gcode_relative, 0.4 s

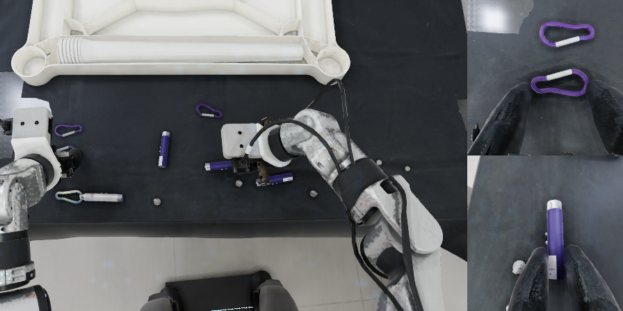R 323 -45 21, -2 64 -77, 100 1 -1, 13. L 366 242 19, 48 -2 -88, -3 -100 1, 47. Camera 149 -8 719, 26 -5 -96, -11 -99 3

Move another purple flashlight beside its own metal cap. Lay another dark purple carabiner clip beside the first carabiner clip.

T1 G91 G1 X-0.1 Y-0.9 Z-1.8 A0.0 B0.0 C0.0 S0.0
T2 G91 G1 X0.0 Y0.0 Z0.0 A0.0 B0.0 C0.0 S40.2
